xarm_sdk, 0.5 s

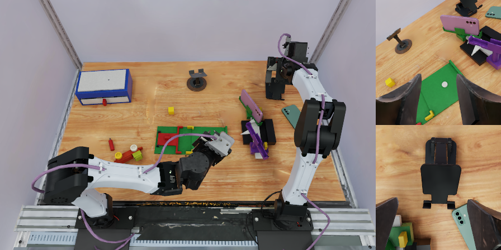R 528 -353 136, 69 -6 -72, -9 -100 -1, 90. L 207 -71 229, 87 -49 -9, -49 -81 -32, 42. Camera -196 -4 958, 52 2 -85, 1 -100 -2
right.set_servo_cartesian([527.5, -352.6, 135.5, -179.2, -43.7, -6.0])
right.set_gripper_position(837)
left.set_servo_cartesian([206.5, -71.2, 228.9, -106.3, -70.6, -103.9])
left.set_gripper_position(395)

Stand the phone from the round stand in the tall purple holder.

right.set_servo_cartesian([526.4, -360.6, 116.2, -179.9, -43.6, -7.1])
right.set_gripper_position(850)
left.set_servo_cartesian([206.6, -71.2, 229.1, -106.3, -70.6, -103.9])
left.set_gripper_position(400)
